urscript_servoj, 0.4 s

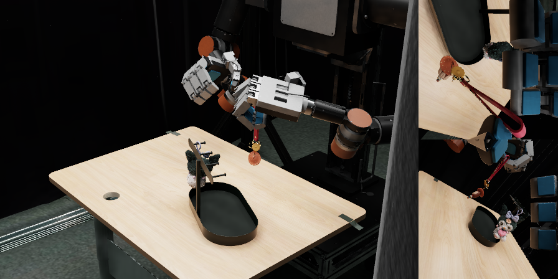R joints 112 -84 -1 66 -96 -88 -6, 351 -104 241, 24 85 -47, -96 28 0, 46, tips -101 -61 139, -107 -122 140, -80 -138 137, -52 -151 132. L joints -103 -72 -64 89 -138 -26 -88, 474 154 272, -7 -49 -87, 95 -29 9, 0, tips -99 74 130, -85 92 119, -48 86 86, -23 101 75. Camera 1582 1262 917, -59 -69 -42, -76 65 0
servoj([1.9480, -1.4589, -0.0198, 1.1517, -1.6757, -1.5391, -0.1053]) # right
rq_move(173) # right
set_thumb([-0.101, -0.061, 0.139]) # right
set_index([-0.107, -0.122, 0.140]) # right
set_middle([-0.080, -0.138, 0.137]) # right
set_ring([-0.052, -0.151, 0.132]) # right
servoj([-1.7958, -1.2609, -1.1236, 1.5463, -2.4059, -0.4465, -1.5277]) # left
rq_move(255) # left
set_thumb([-0.099, 0.074, 0.130]) # left
set_index([-0.085, 0.092, 0.119]) # left
set_middle([-0.048, 0.086, 0.086]) # left
set_ring([-0.023, 0.101, 0.075]) # left

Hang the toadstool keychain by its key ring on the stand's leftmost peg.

rq_move(166) # right
set_thumb([-0.101, -0.062, 0.138]) # right
set_index([-0.106, -0.122, 0.140]) # right
set_middle([-0.079, -0.137, 0.137]) # right
set_ring([-0.051, -0.151, 0.132]) # right
servoj([-1.8436, -1.2239, -1.1233, 1.5200, -2.3935, -0.4616, -1.5278]) # left
set_thumb([-0.099, 0.073, 0.130]) # left
set_index([-0.085, 0.092, 0.118]) # left
